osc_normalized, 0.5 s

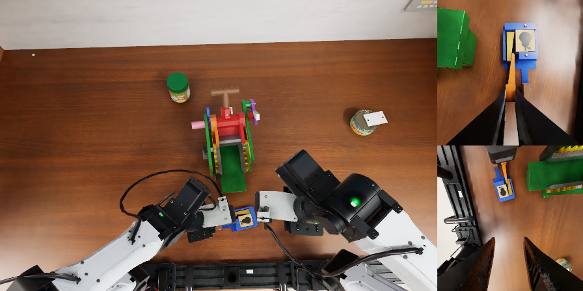R 146 -127 163, 9 12 -99, 99 -7 8, 45. L 147 49 22, 8 -48 -88, -98 -20 1, 13. Camera 67 31 785, 36 0 -93, -2 -100 -1

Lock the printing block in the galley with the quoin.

[0.000, 0.000, 0.000, 0.000, 0.000, 0.000, 0.06, 0.002, -0.098, -0.006, 0.002, 0.002, 0.000, 1.00]
